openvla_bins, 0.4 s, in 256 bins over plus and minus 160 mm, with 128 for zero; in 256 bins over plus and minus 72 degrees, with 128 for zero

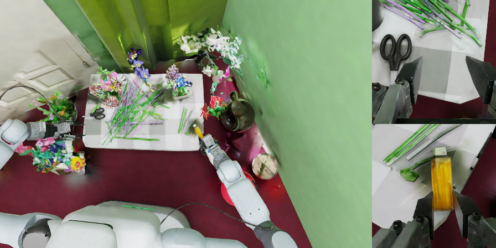R 75 60 1408, -34 -46 82, 86 -51 8, 22. L -485 28 1354, 66 -1 75, 18 97 -15, 49. Camera 1441, 0 -15 -99

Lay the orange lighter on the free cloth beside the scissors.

62 128 96 128 122 90 16 156 131 124 128 128 132 125
